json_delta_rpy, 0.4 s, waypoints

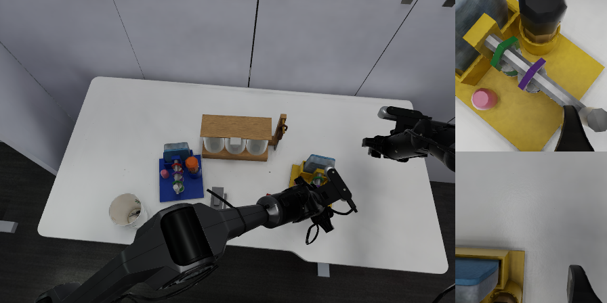R 437 -350 180, 30 -2 -95, -12 -99 -1, 34. L 296 -200 122, 26 -44 -86, -86 -51 0, 34. Camera 83 24 858, 42 4 -91, 9 -100 0

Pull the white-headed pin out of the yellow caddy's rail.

{"right": {"position": {"x": 0.2, "y": -0.1, "z": 0.0}, "rotation": {"roll": 0.0, "pitch": 0.1, "yaw": 0.1}}, "left": {"position": {"x": 5.9, "y": -0.8, "z": -6.7}, "rotation": {"roll": -0.1, "pitch": 0.0, "yaw": 0.2}}}
